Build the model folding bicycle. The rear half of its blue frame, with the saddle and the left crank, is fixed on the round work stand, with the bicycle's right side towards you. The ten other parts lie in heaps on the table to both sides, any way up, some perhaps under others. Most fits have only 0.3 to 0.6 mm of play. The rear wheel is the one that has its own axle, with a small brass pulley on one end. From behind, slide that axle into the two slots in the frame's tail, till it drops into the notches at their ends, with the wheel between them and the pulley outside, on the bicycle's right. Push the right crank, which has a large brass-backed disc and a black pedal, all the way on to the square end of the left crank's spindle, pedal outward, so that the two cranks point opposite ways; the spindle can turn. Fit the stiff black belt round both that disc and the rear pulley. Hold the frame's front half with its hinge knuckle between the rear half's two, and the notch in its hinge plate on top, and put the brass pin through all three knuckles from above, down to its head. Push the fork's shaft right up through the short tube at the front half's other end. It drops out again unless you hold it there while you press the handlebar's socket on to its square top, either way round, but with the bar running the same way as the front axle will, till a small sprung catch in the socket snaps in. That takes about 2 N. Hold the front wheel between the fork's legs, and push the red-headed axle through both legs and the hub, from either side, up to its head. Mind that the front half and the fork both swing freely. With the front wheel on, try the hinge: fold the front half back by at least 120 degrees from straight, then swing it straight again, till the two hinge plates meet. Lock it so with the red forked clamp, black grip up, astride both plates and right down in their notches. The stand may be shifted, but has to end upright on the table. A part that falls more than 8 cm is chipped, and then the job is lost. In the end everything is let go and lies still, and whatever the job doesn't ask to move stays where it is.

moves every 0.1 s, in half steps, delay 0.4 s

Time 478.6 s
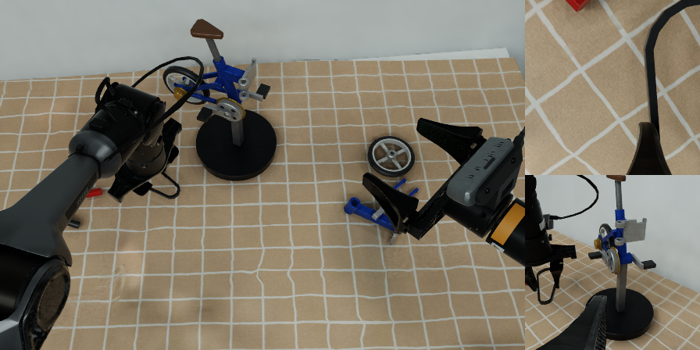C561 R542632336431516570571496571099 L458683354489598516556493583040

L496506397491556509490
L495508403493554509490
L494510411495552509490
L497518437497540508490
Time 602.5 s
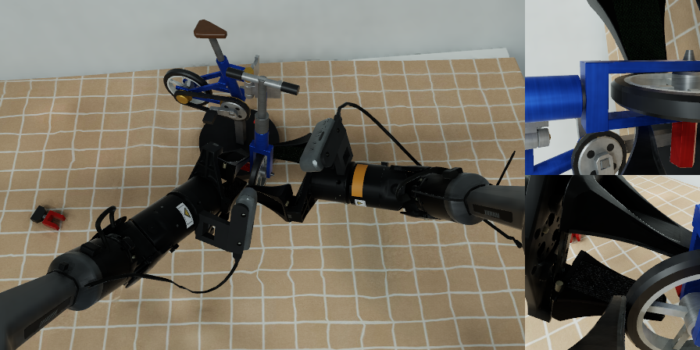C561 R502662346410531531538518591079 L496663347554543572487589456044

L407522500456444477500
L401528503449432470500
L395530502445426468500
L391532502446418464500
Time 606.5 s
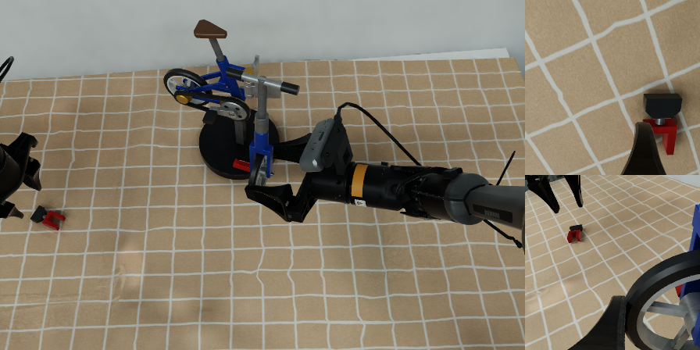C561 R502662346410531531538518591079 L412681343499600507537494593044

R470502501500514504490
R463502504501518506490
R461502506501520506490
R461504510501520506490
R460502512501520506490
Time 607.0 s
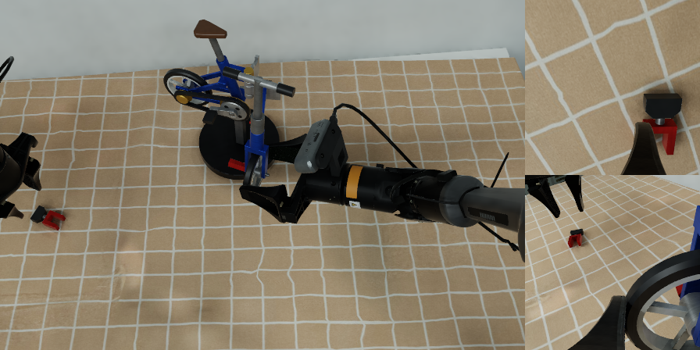C561 R499662346410530533539518590079 L412681343499600507537494593044

R460502518503518506490
R459500522504518504490
R461500524506518505490
R467500522504516504490
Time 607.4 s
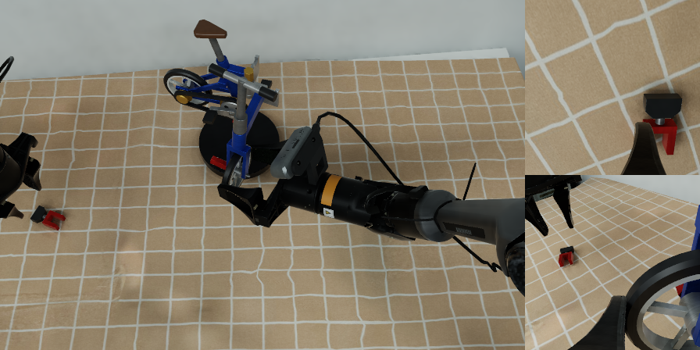C561 R493662346413527542547519586079 L412681343499600507537494593044

R475500521504512502490
R480500518504510502490
R482500516504508502490
R484500516504508502490
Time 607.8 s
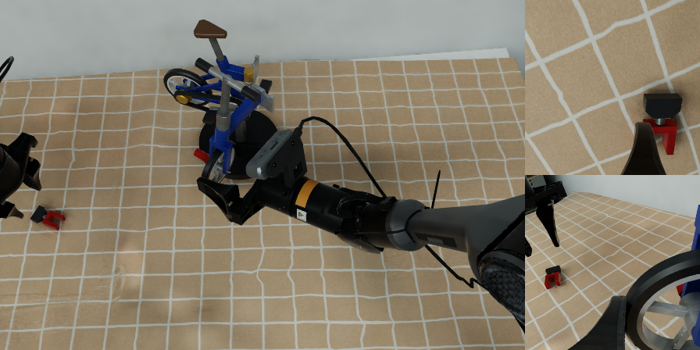C561 R486662349417523551555519581079 L412681343499600507537494593044

R486502517504508500490
R486502515502508500490
R488502513502508500490
R493502509
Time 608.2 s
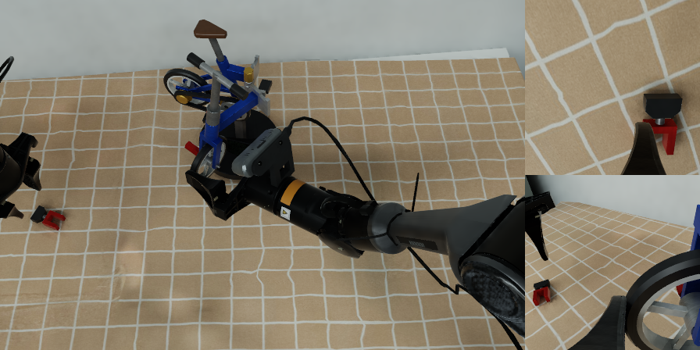C561 R483662351420521555559519578079 L412681343499600507537494593044

R495502506
R498502504
R498502504
R498502504
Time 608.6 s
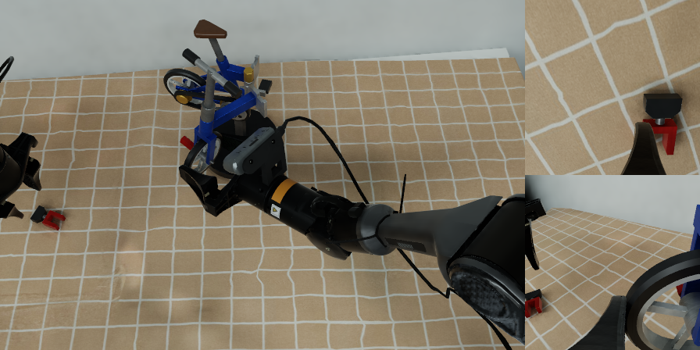C561 R481662353422520559562518576079 L412681343499600507537494593044

R498502504
hold
hold
hold
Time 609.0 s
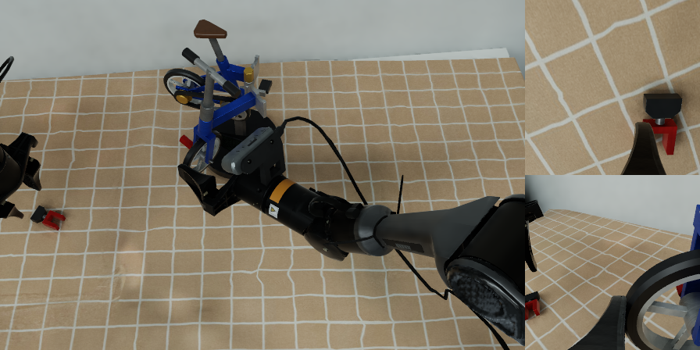C561 R481662353422520560563518576079 L412681343499600507537494593044

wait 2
R506500497
R509498493498502498490
R520500482494504495490
R531502473491506495490
R542502471489508493490
R548502471489510491490
R553502476491510489490
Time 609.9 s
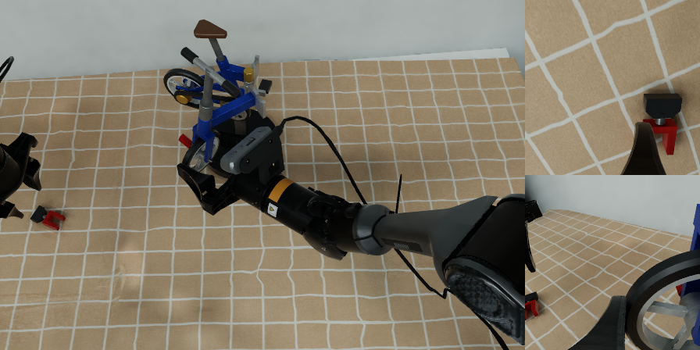C561 R481662353423520560563518575079 L412681343499600507537494593044

R559502480491512489490
R558502484491510489490
R558502486493510489490
R559502493493510489490
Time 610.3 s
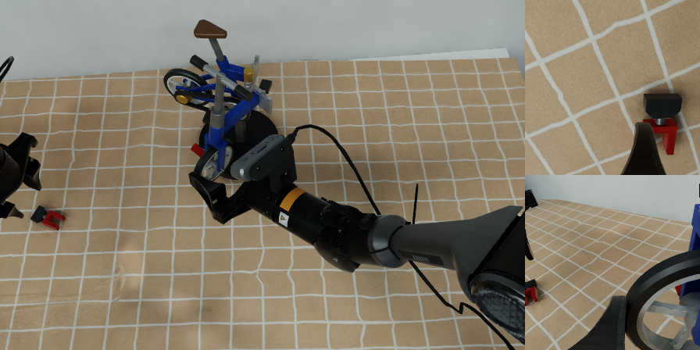C561 R486662349426526562567519572079 L412681343499600507537494593044

R561502497495510487490
R562502503495512487490
R562502507498512486490
R563502513500512486490
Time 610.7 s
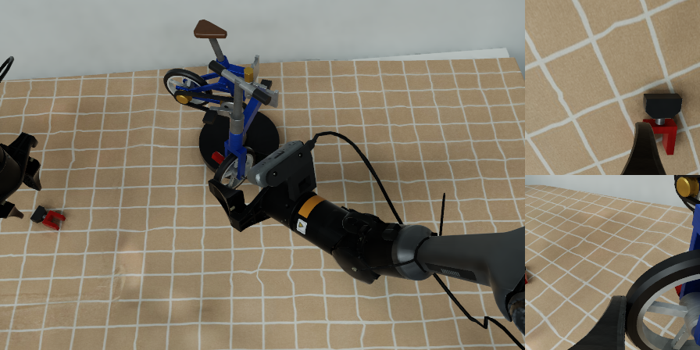C561 R494662346431533564571518568079 L412681343499600507537494593044

R562502517500512486490
R562502523501512488490
R561500527501512488490
R560500535503514488490
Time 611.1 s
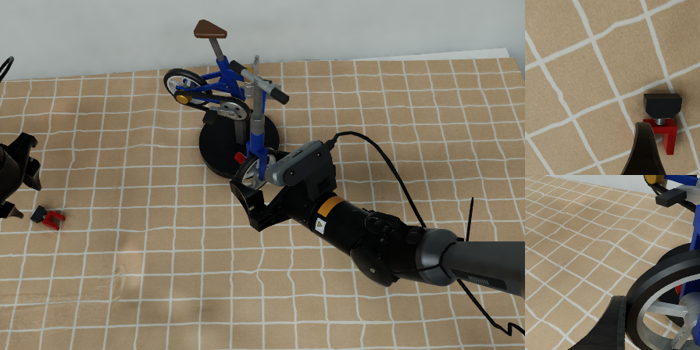C561 R501662346436539567575513564079 L412681343499600507537494593044

R558500539503514488490
R555500545505514491490
R551500548505516491490
R544500551507514491490
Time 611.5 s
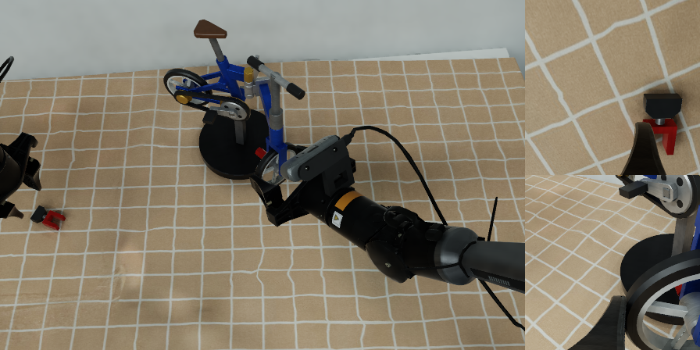C561 R509662349442542569578507562079 L412681343499600507537494593044

R535500550509512491490
R522500535507508495490
R515498530506506497490
R513498528506506497490
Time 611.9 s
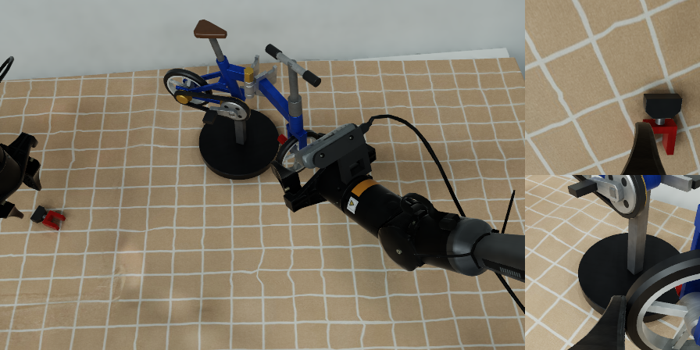C561 R516662355449544574583500556079 L412681343499600507537494593044

R513498530506506497490
R511498527506506497490
R509500523506504499490
R508498519506504499490
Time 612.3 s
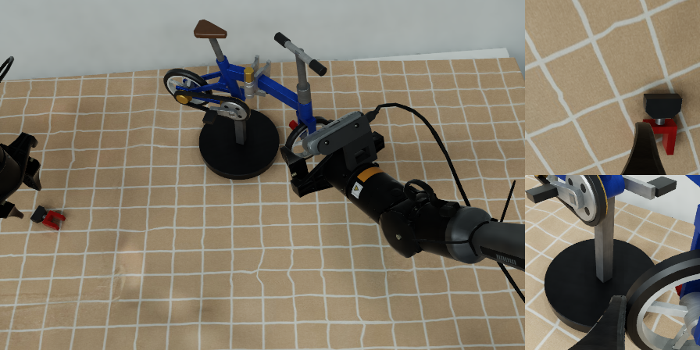C561 R520663360454543578585495553079 L412681343499600507537494593044

R506498519506504499490
R506500519504504498490
R504498517
R505498513
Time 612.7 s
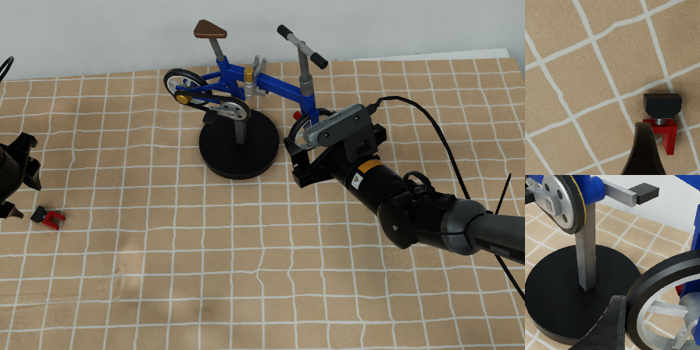C561 R521663364457542580586492550079 L412681343499600507537494593044

R503498508
R504500504
R504500504
R504500504
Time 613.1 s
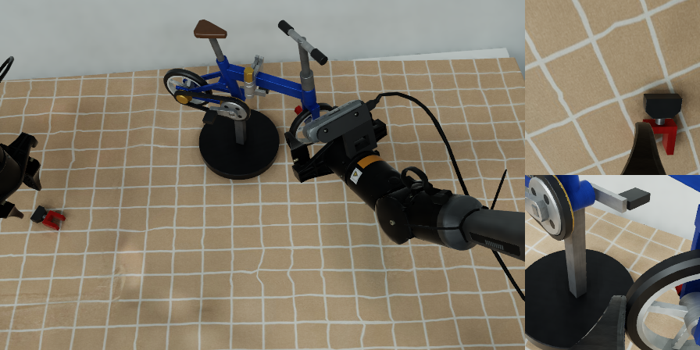C561 R522663366458541581587491549079 L412681343499600507537494593044

R504500504
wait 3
L502518500496500500500
L504534500492502499500
L504546500492502499500
L502544500494500499500
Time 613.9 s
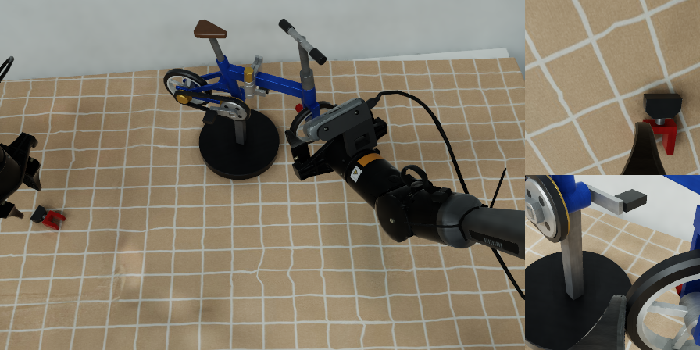C561 R522663367459541581587491549079 L412681343499600507537494593044

L504538500496500500500
L504532502
L502526500496500500500
L502524498
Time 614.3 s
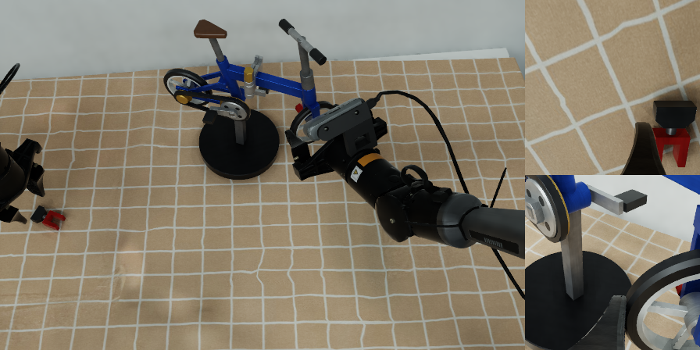C561 R522663367459541581587491549079 L412685343500600503537497593044

L502522498
L502522500
L502524500
L502522498
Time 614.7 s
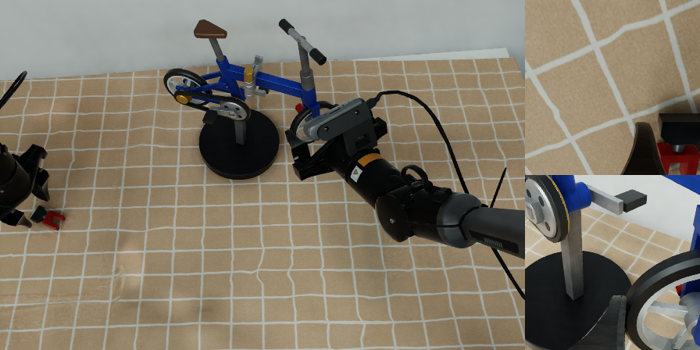C561 R522663367459541581587491549079 L412690343500600501537499593044

L502516498
L504510498
L504508498
L502506498
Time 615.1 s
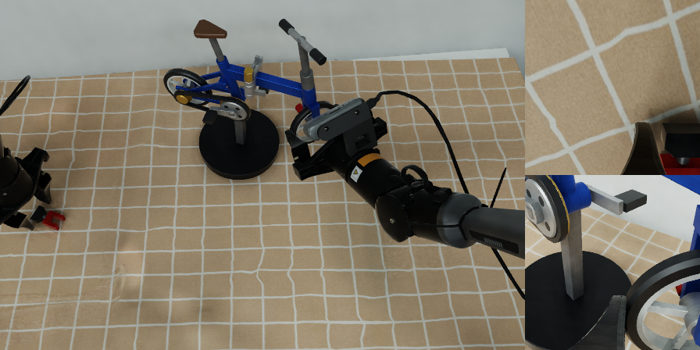C561 R522663367459541581587491549079 L412692343500600501537499593044

L502508498
L502506498
L502504498
hold
hold
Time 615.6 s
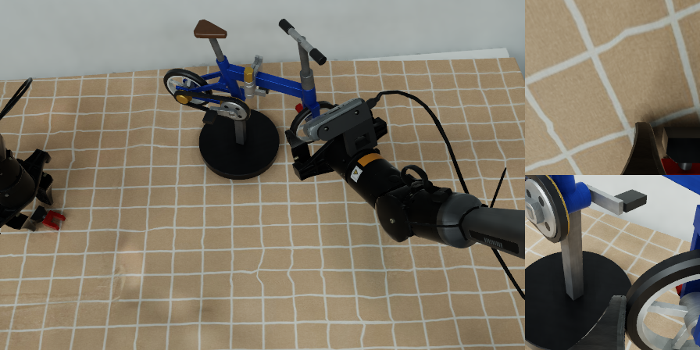C561 R522663367459541581587491549079 L412693343500600501537499593044

hold
L500500500498500500460
L500500500498500500460
L500500500498500500470
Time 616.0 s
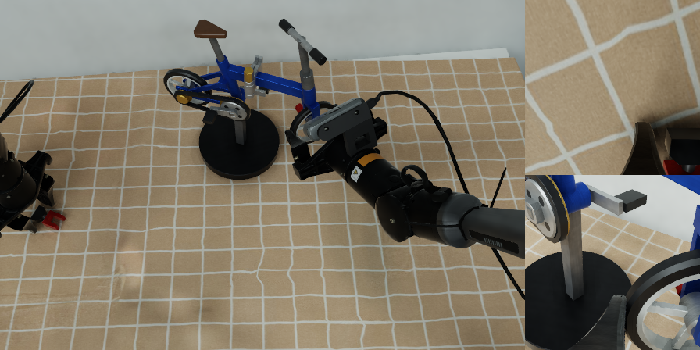C561 R522663367459541581587491549079 L412694343500600501537499593044

L500498502500500500476
L500498502500500500476
L500498502500500500476
L498478502502500500490
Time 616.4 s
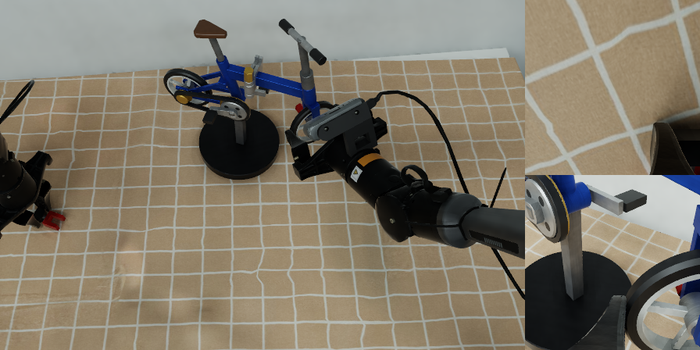C561 R522663367459541581587491549079 L412694343500600501537499593025

L498456500504500500490
L498440498506500503490
L498426498508500503490
L498442500508500503490
L498462498
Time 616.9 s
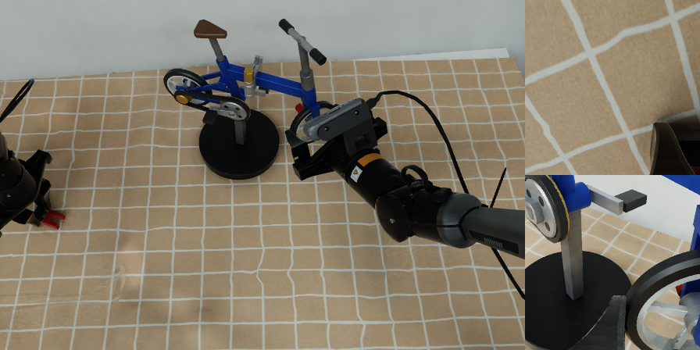C561 R522663367459541581587491549079 L412694343500600501537499593025

L500480498
L500484498
L500484498
L500484498
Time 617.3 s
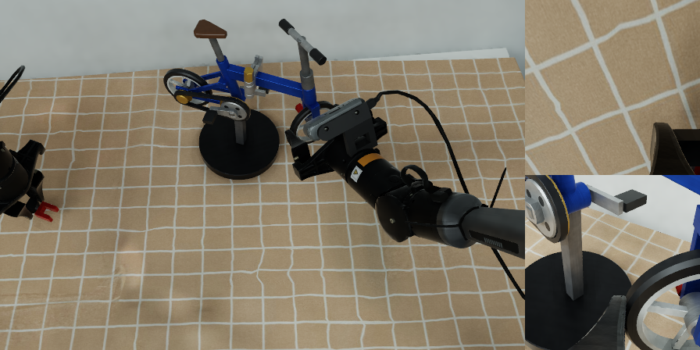C561 R522663367459541581587491549079 L412686343499600503537497593025

L500488498
L500492498
hold
hold
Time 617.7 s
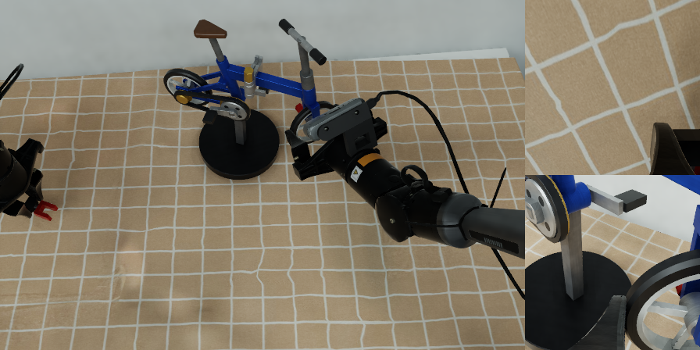C561 R522663367459541581587491549079 L412685343499600504537497593025

hold
hold
L508496501504504498490
L518488504508508499490
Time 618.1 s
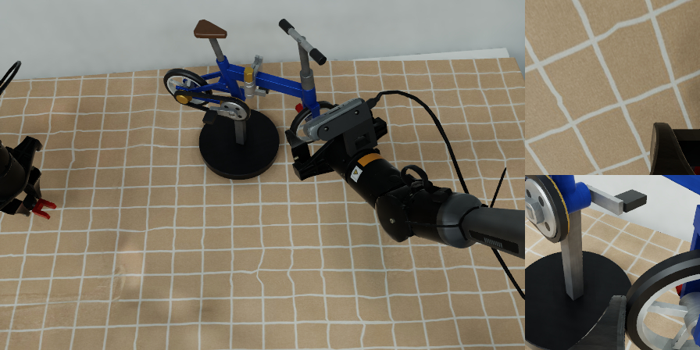C561 R522663367459541581587491549079 L412684343499600505537496593025

L541468511522522500490
L560450517534534502490
L586428526552548504490
L603412532562558507490
L619398536571564510490
L627388537577566513490
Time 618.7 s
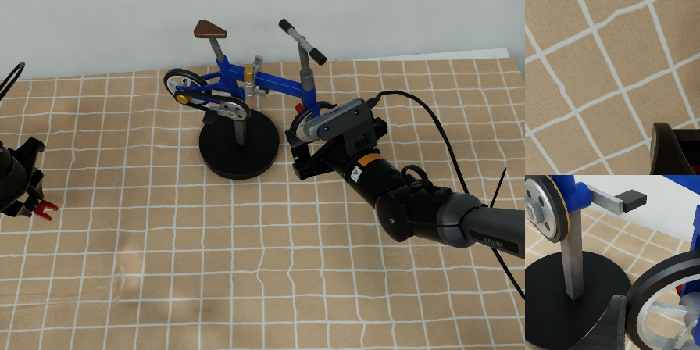C561 R522663367459541581587491549079 L415681342498600509542493590025

L631380537581566515490
L631376535583564517490
L627376533580556519490
L623378530578550519490
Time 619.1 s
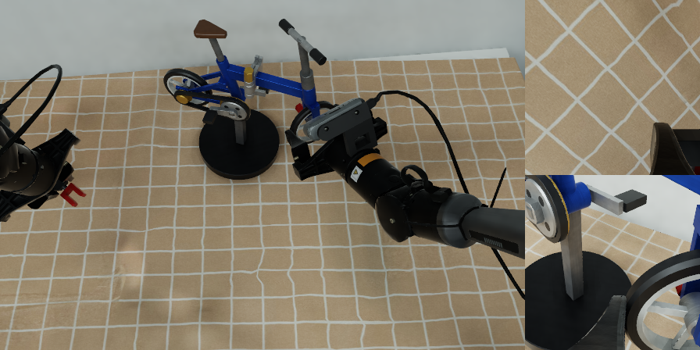C561 R522663367459541581587491549079 L431667345502592540569470566025

L615382529574542519490
L608388526571536516490
L598396523565530513490
L592402521561526513490
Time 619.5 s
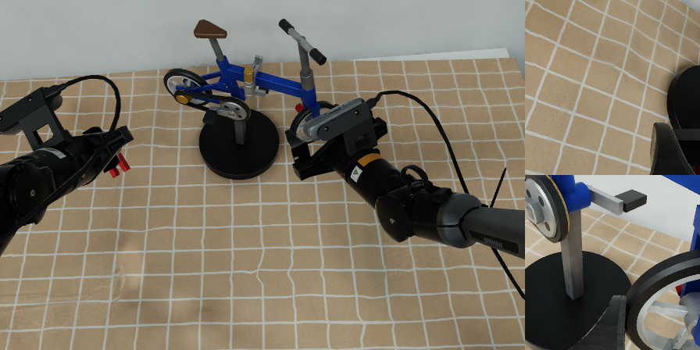C561 R522663367459541581587491549079 L453648349515568571588458521025

L584410522557520515490
L582416523555518512490
L579440545549512514490
L581462564545506513490
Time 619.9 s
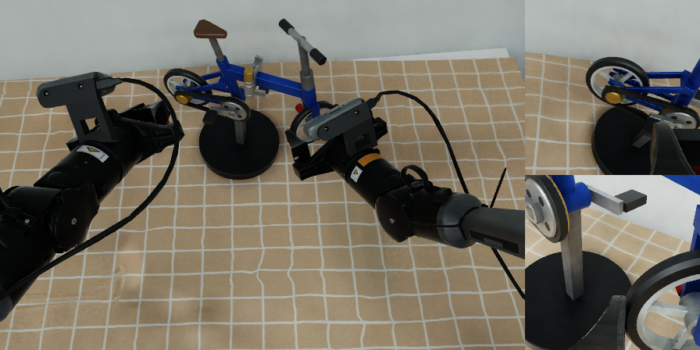C561 R522663367459541581587491549079 L471632353528542587593464488025

L583492586544500519490
L581512600542496521490
L566524596536492516490
L553528585531490514490
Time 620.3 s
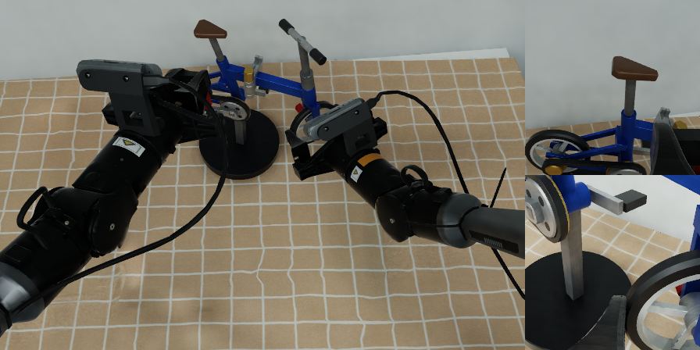C561 R522663367459541581587491549079 L485621357536520591592478469025

L531522562523492507490
L513516548516492502490
L503510530508494499490
L500500520506496499490
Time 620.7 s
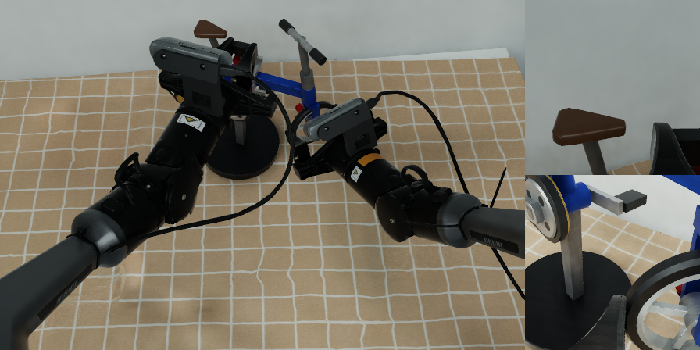C561 R522663367459541581587491549079 L498625371535506593594495465025

L496496514506496499490
L495494511506496499490
L495496509504496498490
L495494509504496498490
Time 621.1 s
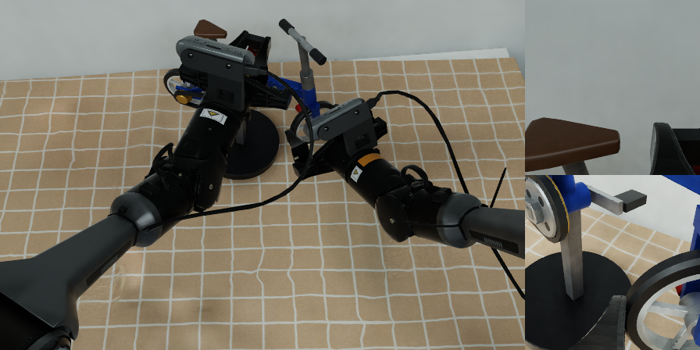C561 R522663367459540581587491549079 L502629378533502594594500467025

L495494509504496498490
L495496507
L495498506
hold
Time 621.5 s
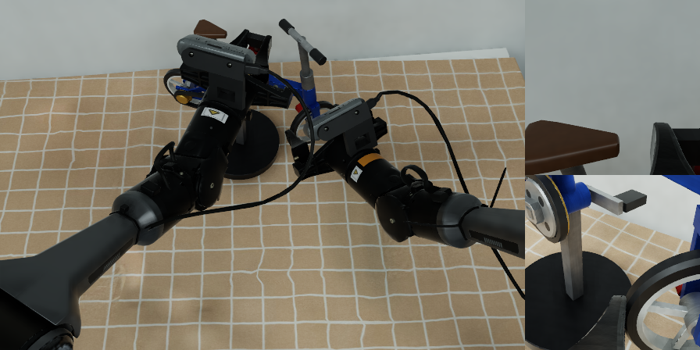C561 R522663367459540581587491549079 L502629378533502594594500467025

hold
hold
hold
hold
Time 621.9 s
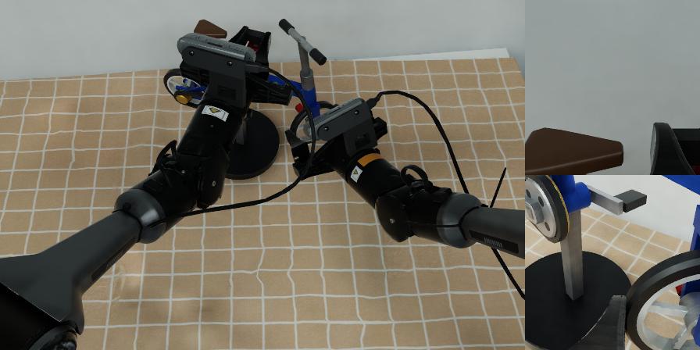C561 R522663367459540581587491549079 L502628379532500595595500468025

L502502496
L503502492
L503504494
L503508494
L505508494
L505510494
L505512494
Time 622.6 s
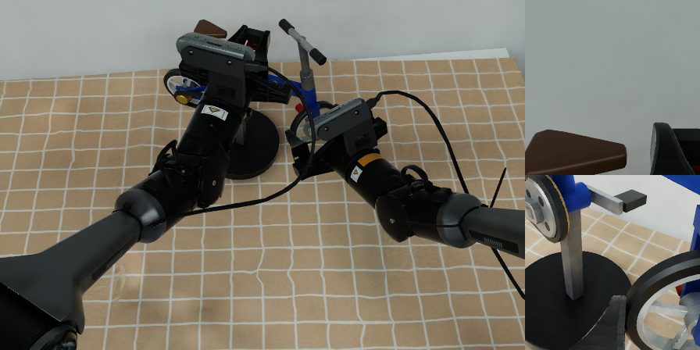C561 R522663367459540581587491549079 L501628379531499595595500469025

L503512494
L503512494
L502510496
L502506498
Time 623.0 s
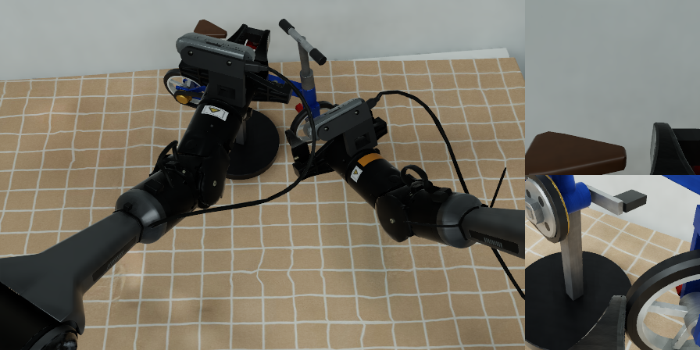C561 R522663367459540581587491549079 L501628379531499595595500469025

L502504498
hold
hold
L500504500
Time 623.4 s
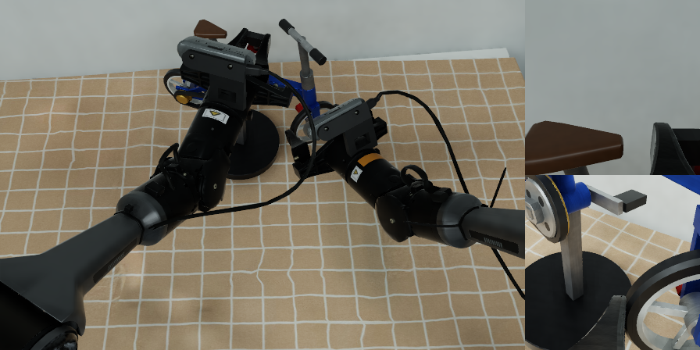C561 R522663367459540581587491549079 L502629379531500595595500469025

hold
L500506500
L500506500
L500506500
L500506500
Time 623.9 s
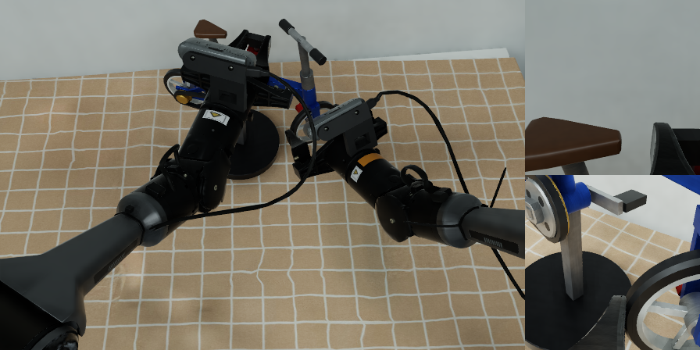C561 R522663367459540581587491549079 L502630378531500595595500469025

L502506500
L502508500
L502512500
L500514500
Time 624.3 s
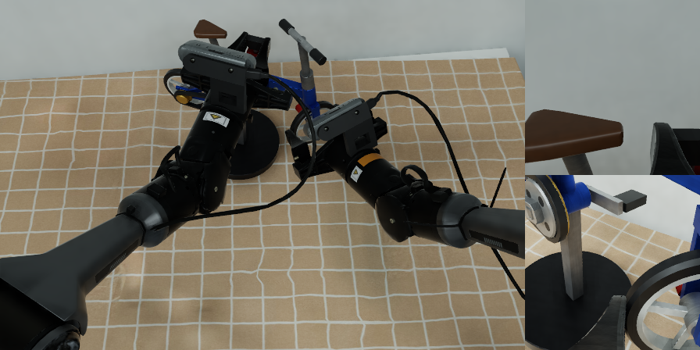C561 R522663367459540581587491549079 L501631378531500595595500469025

L500510500
hold
hold
hold
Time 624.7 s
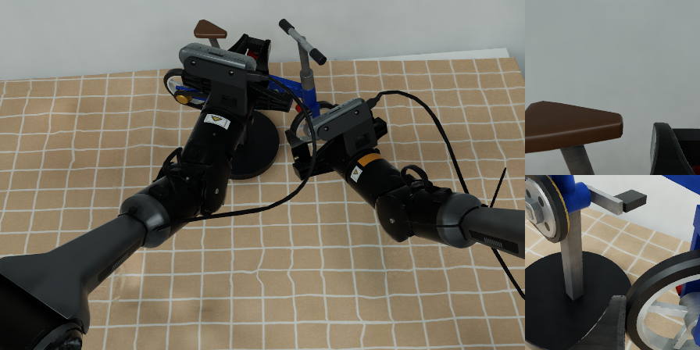C561 R522663367459540581587491549079 L502632378531500595595500469025

hold
L500500500496502502490
L500504500490502503490
L500506502483502504490
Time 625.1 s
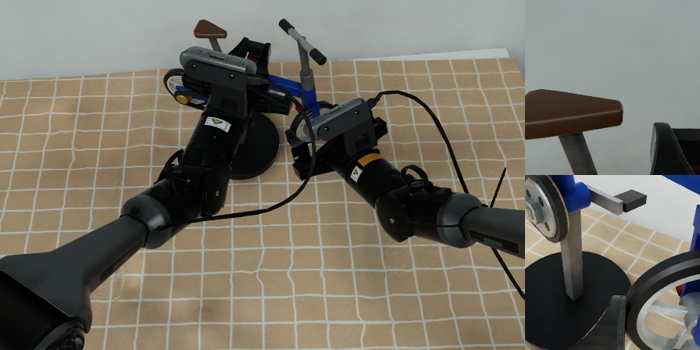C561 R522663367459540581587491549079 L502633378531500595595500469025

L500504502481500506490
L498500502487500505490
L500502500492500501490
L498502500
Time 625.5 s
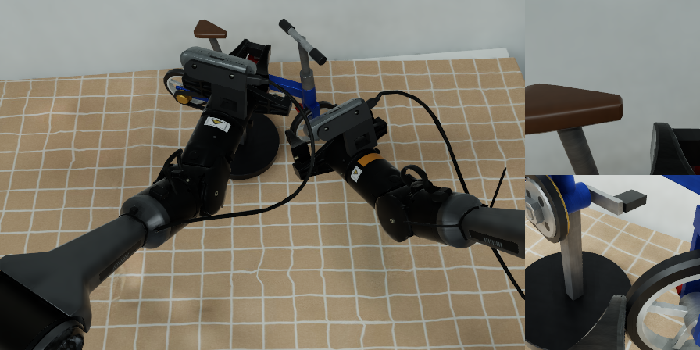C561 R522663367459540581587491549079 L502634378532503595595500468025

L498502502
L498502504
L500504504
L502504504
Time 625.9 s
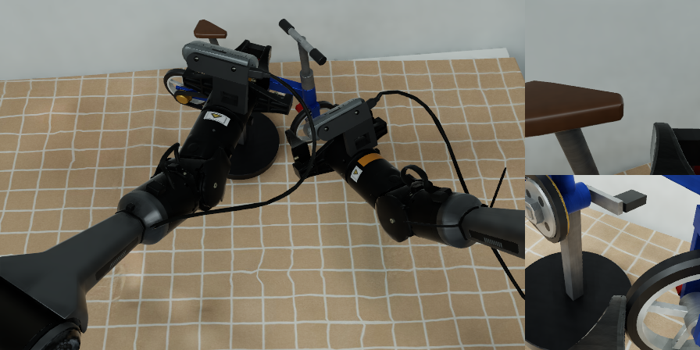C561 R522663367459540581587491549079 L502635379532508594595500468025

L501502506498500500490
L502504502502500498490
L502506500508500497490
L502508496513500495490
L503510494515500496490
L500512496511500495490
